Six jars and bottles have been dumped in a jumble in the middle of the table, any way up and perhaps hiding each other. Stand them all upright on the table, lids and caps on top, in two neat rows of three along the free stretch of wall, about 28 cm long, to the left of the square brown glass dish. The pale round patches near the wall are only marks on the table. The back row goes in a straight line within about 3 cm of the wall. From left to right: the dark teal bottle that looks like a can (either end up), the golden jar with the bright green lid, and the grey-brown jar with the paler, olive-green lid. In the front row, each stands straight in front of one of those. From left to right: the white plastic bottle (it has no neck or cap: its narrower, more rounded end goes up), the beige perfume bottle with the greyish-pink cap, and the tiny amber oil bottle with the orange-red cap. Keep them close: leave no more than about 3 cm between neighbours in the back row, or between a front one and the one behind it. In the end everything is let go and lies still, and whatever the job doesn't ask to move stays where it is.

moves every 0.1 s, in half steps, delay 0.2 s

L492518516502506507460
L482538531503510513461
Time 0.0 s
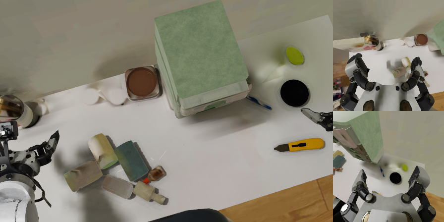C576 R590747322439531573577500564121e611756204 L419743295489562578599500514120e405751184

L487564509505522528473e483482436
L493572486512532540492e478468398
L508578451508538543500
L518570430503538544500
L521558425496542538500
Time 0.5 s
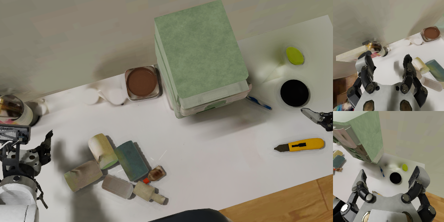C576 R590747322439531573577500564121e611756204 L418753297491551586597524496081e402747171

L523554425490548531500
L514542437489552510500
L512538445485552488500
L500536452481546477500
L501536455478544472500
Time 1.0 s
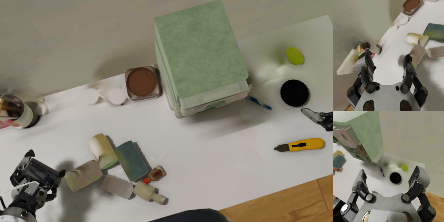C576 R590747322439531573577500564121e611756204 L426765280520553583579542455081e396729152

L500538459478542474500
L501540463478542474500
L498540475483536477500
L495536486488530481500e477500564
L498532500493520486500e478488556
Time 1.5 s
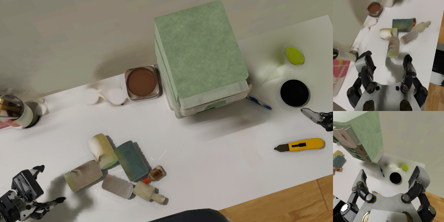C576 R590747322439531573577500564121e611756204 L429774268564555554558512420081e389721158

L491532502495510495500
L496518501
L498506501e496494509
Le497492505
hold
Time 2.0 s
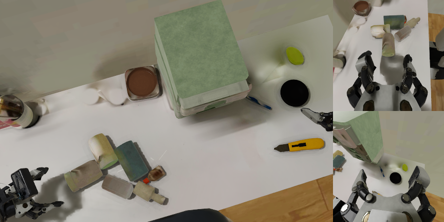C576 R590747322439531573577500564121e611756204 L428781267575551543548503412081e385721167

hold
hold
L511516507
L521532514
L533544517
L536546520500498500500e504522526
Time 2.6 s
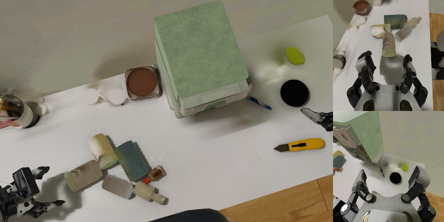C576 R590747322439531573577500564121e611756204 L429783268574551543548503412081e386722169

L535542517e499512527
L530538512
L526530513
L522526512
L515518508e498498518
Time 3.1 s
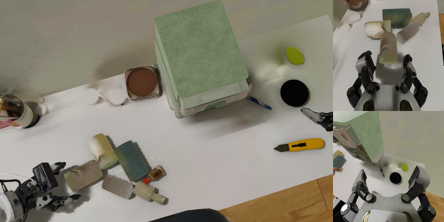C576 R590747322439531573577500564121e611756204 L437793272574551544549503413081e387728174

L511514507e491490518
L502508500500500502460
L500502500500500500460
L500500498500502500460
L502500499500502500460
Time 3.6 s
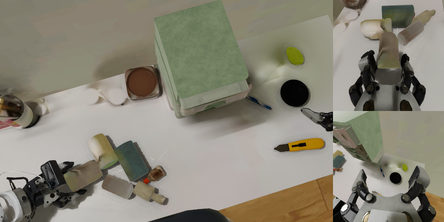C576 R590747322439531573577500564121e611756204 L440797274574551544549504413065e388730177

L502500500500500500460
L502500500500500500460
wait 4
L491474494
L480448489
L482424514515510508490
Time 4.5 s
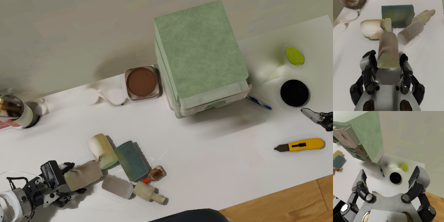C576 R590747322439531573577500564121e611756204 L440796273574551544549503413062e387729177

L496414540527518515490
L511424561541526519490e492490533
L518446567547532524490e497502545
L525462566546530530490
L526464568545526532490
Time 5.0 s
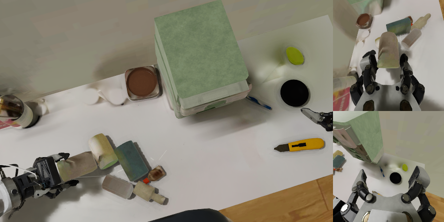C576 R590747322439531573577500564121e611756204 L439781280574552543533528410062e385723179

L527468563540522539490
L528472561534518546490
L528476559531518549490e501490552
L528478559528520551490e501486560
L526484558526522554490
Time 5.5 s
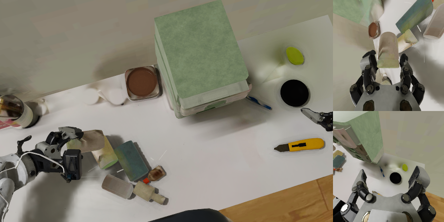C576 R590747322439531573577500564121e611756204 L445776295562563548496563423062e386726191

L530486559524522553490
L530490559520524552490
L529494557515526553490e521464590
L525500558511526554490e525448597
L520502561510526558490
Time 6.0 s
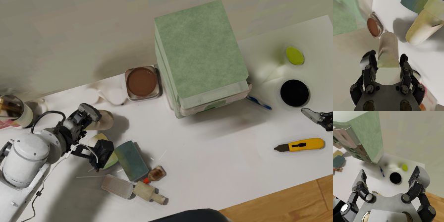C576 R590747322439531573577500564121e611756204 L451775309536577552449563442062e390723209

L522506559506528557490
L523508557502528556490
L515512562498526557490e576420600
L512514565496524557490
L506524566497518545490
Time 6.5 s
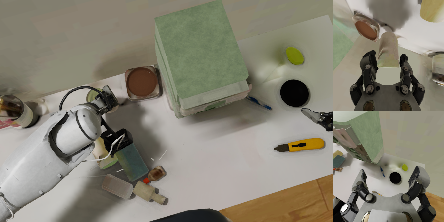C576 R590747322439531573577500564121e611756204 L456779323507586550412529463062e402711233

L503536561498512532490
L492538541498504518490e563488535
L489530526e537494518
L485512517
L492502506
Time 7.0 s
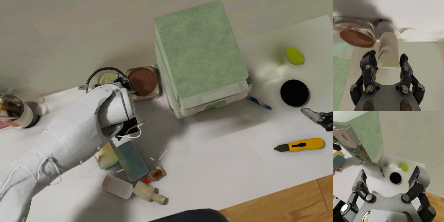C576 R590747322439531573577500564121e611756204 L458788336489587547403501474062e421702249

hold
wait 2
L499502504
L501506504
L501510502
L501510502
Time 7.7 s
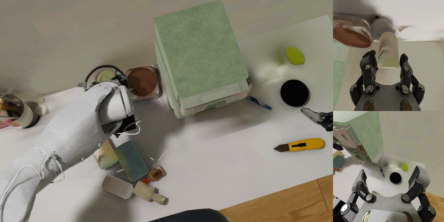C576 R590747322439531573577500564121e611756204 L457789337487587548403500474062e423702250

L500508502
L500506502e507490504
L498508501e509486504
L497504503
L496508501
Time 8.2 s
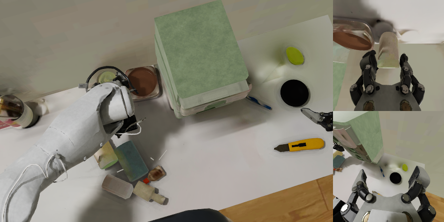C576 R590747322439531573577500564121e611756204 L458791337488587548404501474062e424702250

L498510500
L500500500
L500500500
hold
hold
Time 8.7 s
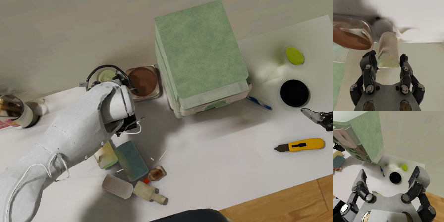C576 R590747322439531573577500564121e611756204 L457791338487587548403501474062e425702251

hold
hold
L500502500502500500522
L500502500502500500522
L500502498500500500518
hold
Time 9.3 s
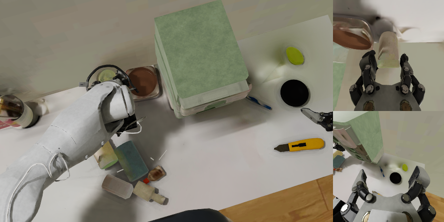C576 R590747322439531573577500564121e611756204 L458791339487586549403500474072e425701251

hold
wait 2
L503476486
L506454475
L501430457501498490500
L488422441502496484500
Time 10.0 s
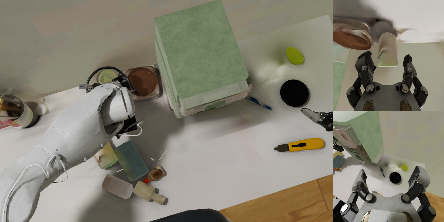C576 R590747322439531573577500564121e611756204 L458789336487587548404500473082e422700249

L471446420501494473500e399456433
L466478405499492463500e392470415
L461500393497490462500
L470510389495490462500
L480516390493490461500
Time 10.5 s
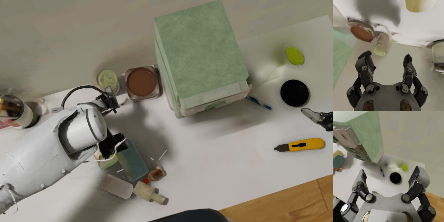C576 R590747322439531573577500564121e611756204 L452777318504588548408522468082e401692235

L482516392493490461500
L484514407495492472500e455498408
L485516420495494480500e471494429
L491510446496498491500
L491508461
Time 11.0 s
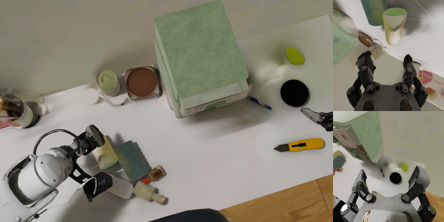C576 R590747322439531573577500564121e611756204 L447780292527585545422547459082e384695210

L499502481
L498500493
hold
hold
hold
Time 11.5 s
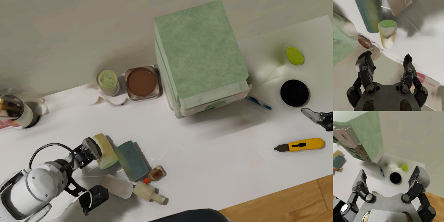C576 R590747322439531573577500564121e611756204 L446781286529585544423548458082e382695204

hold
L509520504
L518538509
L524552510
L526558513
L524554512
L520548509
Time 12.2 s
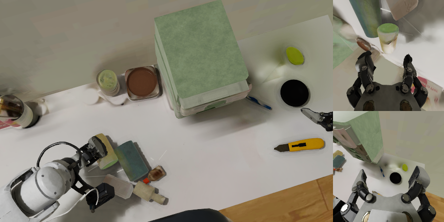C576 R590747322439531573577500564121e611756204 L450788288528585545423548458082e384697209

L516540508
L515534506
L511524505
L507518504
L503510503500500498460
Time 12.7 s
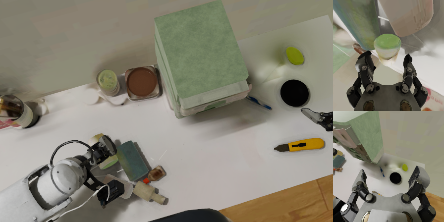C576 R590747322439531573577500564121e611756204 L454798290529585544423548458082e387703216

L502504500500500498460
L500502500500500500460
L497504497498500500460
L497504497498500500460
L496504499498500500460
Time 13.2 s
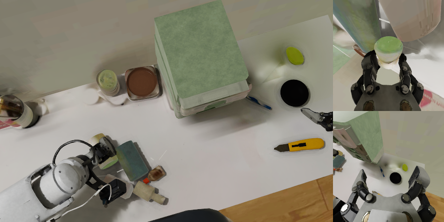C576 R590747322439531573577500564121e611756204 L455799291530584545423549459056e388704217

L498502500
L498502500
L498502500
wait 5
L491476496
L482448491
L482432514506480485490
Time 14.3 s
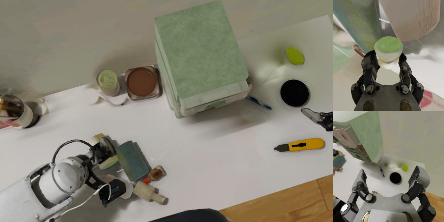C576 R590747322439531573577500564121e611756204 L454799290530585543423548458056e387703216

L480430536507460471490
L481452543507454465490
L487470544505452462490
L487484542504452460490
L487486544504454458490
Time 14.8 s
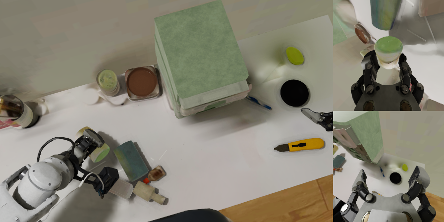C576 R590747322439531573577500564121e611756204 L449787295532578553449562440056e383702208

L487488544503456455490
L487488544504458453490
L484490546502460453490
L485492544500462451490
L488492547502464451490e507538496
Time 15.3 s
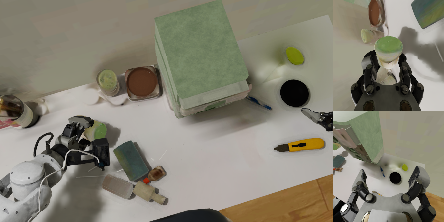C576 R590747322439531573577500564121e611756204 L446784306536563568505572431056e383709205

L490492547501464449490e509542498
L491494545499466446490
L488494547501470447490
L488496547502472445490
L488496547500472444490
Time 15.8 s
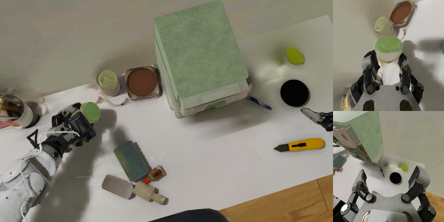C576 R590747322439531573577500564121e611756204 L443783317539547579558554440056e385717204

L489500545499476446490
L491502545500478444490
L493514546500482452490
L496524547499486463490
L501526537501492482490
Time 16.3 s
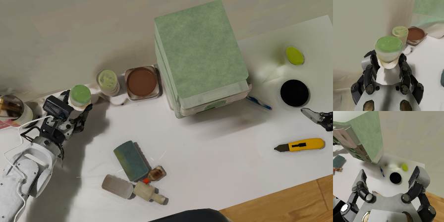C576 R590747322439531573577500564121e611756204 L440784328540529587588514455056e391727208

L504522526501498494490
L504508516
L502498509e506512500
L501492504e503508495
L501492504
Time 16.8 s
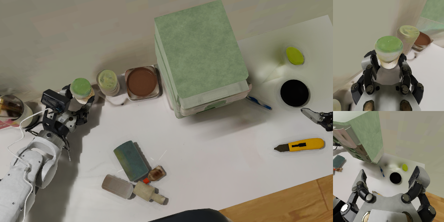C576 R590747322439531573577500564121e611756204 L440790334539525588591503459055e397734213

L501490504
L501490504
L501492504
L499494504
L500496502
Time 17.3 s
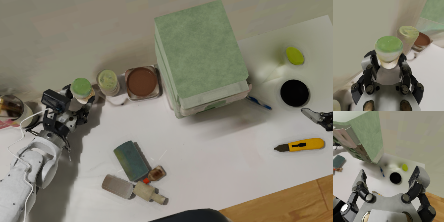C576 R590747322439531573577500564121e611756204 L440790334539524589591503459055e397735212

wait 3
L500504500
L500508500
L498514500
L499516498
L499516496
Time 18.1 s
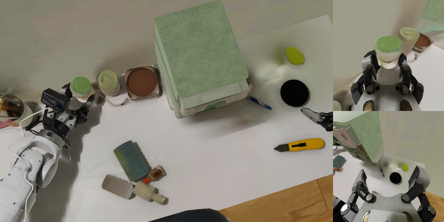C576 R590747322439531573577500564121e611756204 L440790335539523589591503459055e398735213

L501514496
L501514496
L500512498
L500512498
L500512498
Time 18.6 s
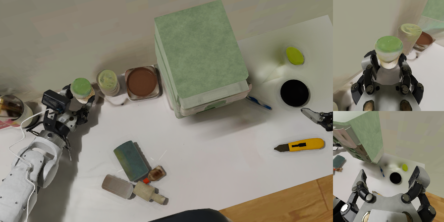C576 R590747322439531573577500564121e611756204 L440792335539523589591503459055e399736213

L501512496
L501514496
L501518496
L500500500500500500490
L500500500
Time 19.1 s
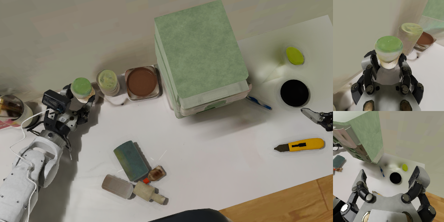C576 R590747322439531573577500564121e611756204 L440793335539522589591503459055e399737214

hold
hold
hold
L498502500500500500522
L498502500500500500522
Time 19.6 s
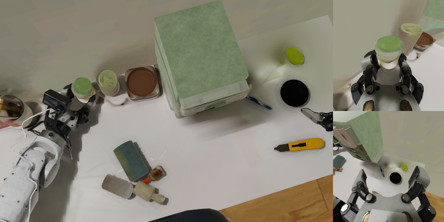C576 R590747322439531573577500564121e611756204 L440793335539522589591503459055e400737214

L498502500500500500518
hold
hold
hold
hold
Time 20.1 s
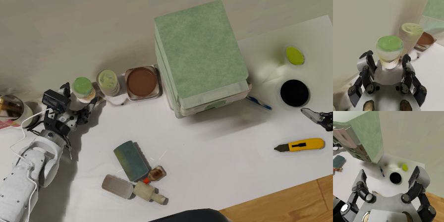C576 R590747322439531573577500564121e611756204 L440793335539522589591503459075e399736213

L491488477
L482472456
L492468432481500493500
L514468419463504484500
L528468429453504480500
L530474446448502478500
L534474455445498480500
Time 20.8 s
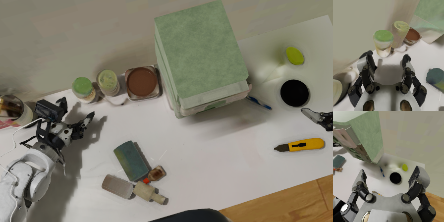C576 R590747322439531573577500564121e611756204 L439788321542536583591488459075e390729203

L529478458444496484500
L534478457444494486500e498488508
L533480459443490488500e502496515
L539478460443488488500
L539480458442488492500
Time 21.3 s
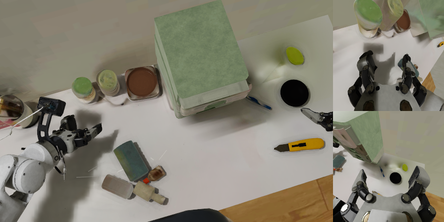C576 R590747322439531573577500564121e611756204 L447785309547568557587456480075e387722202

L539480460445486496500
L537482460444482500500
L535484459444482502500
L535486461447482505500
L534488463455484507500
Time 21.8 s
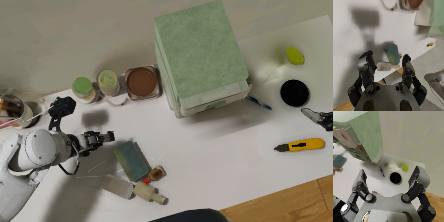C576 R590747322439531573577500564121e611756204 L456783297545587521585451521075e390720213

L535488461463486507500
L529490466478492505500
L523492473489498501500
L515496483
L497500495e495478503
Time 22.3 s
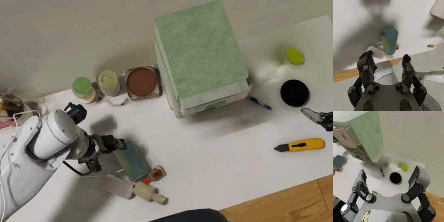C576 R590747322439531573577500564121e611756204 L464780288540592496583466545075e394718223

L497500497e496488501
hold
hold
hold
hold
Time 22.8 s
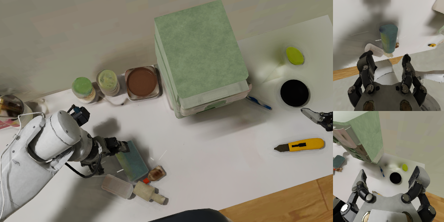C576 R590747322439531573577500564121e611756204 L465780287539592495583467545075e394715224

L509518498
L517538498
L525554498
L526562503
L522558503
L517552504e516510517
L513542505e513502516
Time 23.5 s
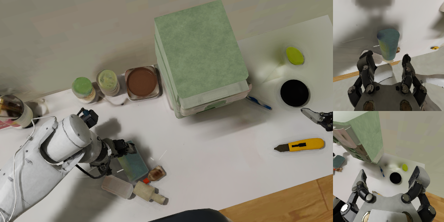C576 R590747322439531573577500564121e611756204 L469791287539592495583467545075e397720226

L509534506
L507522506
L506518501
L501510502500500500460
L502506500500500500460e501492504
